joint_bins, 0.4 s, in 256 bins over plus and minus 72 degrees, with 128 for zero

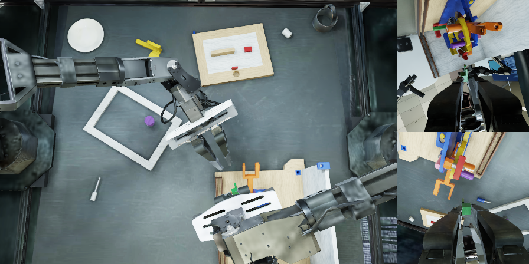R joints 23 19 -13 -13 95 -88, -108 -71 178, 30 -10 -95, -33 92 -20, 11. L joints 17 23 9 -77 62 -48, -45 -48 170, -75 -52 -41, 44 -85 28, 10. Camera -122 3 857, 20 0 -98, 1 -100 0

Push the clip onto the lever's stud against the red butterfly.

141 129 132 119 122 172 18 122 126 140 105 115 103 38
